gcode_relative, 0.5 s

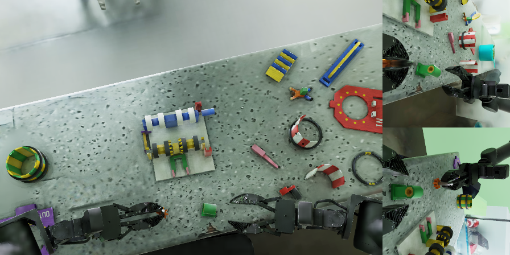R 210 -136 60, 27 93 -27, 96 -28 0, 45. L 241 58 67, 6 -93 -37, -100 -7 1, 10. Camera 148 -13 1018, 31 -5 -95, -17 -99 0

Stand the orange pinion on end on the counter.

T1 G91 G1 X0.0 Y0.0 Z0.0 A0.1 B-0.1 C0.0 S43.9
T2 G91 G1 X0.0 Y-9.2 Z-1.3 A-6.2 B-0.7 C-0.3 S0.0
